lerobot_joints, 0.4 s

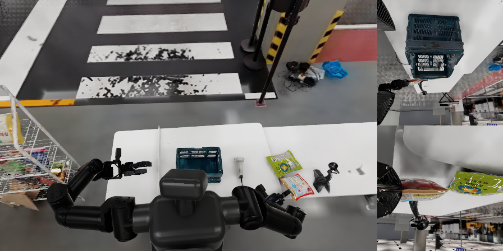R joints 13 -53 35 -77 -33 35 -60, 214 -670 70, 43 -83 -34, 15 -31 94, 2. L joints -44 74 -66 -92 118 50 -28, 369 195 278, 17 -90 -41, -2 -42 91, 93. Camera -190 -1 1524, 56 -4 -83, -8 -100 -1
{"right_j1.pos": 12.6, "right_j2.pos": -53.3, "right_j3.pos": 34.6, "right_j4.pos": -76.7, "right_j5.pos": -33.1, "right_j6.pos": 34.8, "right_j7.pos": -60.3, "right_grip.pos": 2, "left_j1.pos": -43.7, "left_j2.pos": 74.1, "left_j3.pos": -66.3, "left_j4.pos": -91.7, "left_j5.pos": 118.5, "left_j6.pos": 49.9, "left_j7.pos": -28.1, "left_grip.pos": 99}

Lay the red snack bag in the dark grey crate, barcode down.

{"right_j1.pos": 18.3, "right_j2.pos": -61.6, "right_j3.pos": 29.3, "right_j4.pos": -91.0, "right_j5.pos": -43.2, "right_j6.pos": 41.4, "right_j7.pos": -63.8, "right_grip.pos": 0, "left_j1.pos": -43.7, "left_j2.pos": 74.1, "left_j3.pos": -66.3, "left_j4.pos": -91.7, "left_j5.pos": 118.5, "left_j6.pos": 49.9, "left_j7.pos": -28.1, "left_grip.pos": 100}
